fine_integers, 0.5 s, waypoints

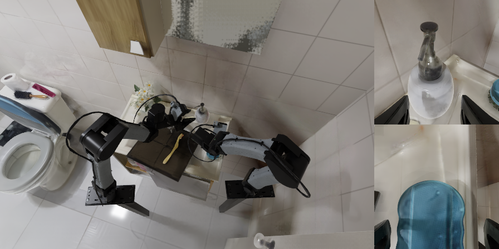R 216 -182 58, 51 -21 -84, -30 -95 6, 84. L 331 -60 126, 37 -90 -24, -93 -38 0, 49. Camera -170 -29 965, 47 -1 -88, -4 -100 -1
21627,-18200,5776,28546,-4084,8338,8373,33121,-6005,12570,17018,-11437,13257,4893

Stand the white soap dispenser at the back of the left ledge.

21623,-22077,9315,29364,-3939,6943,8488,35633,-10802,12213,17327,-10747,13789,4804
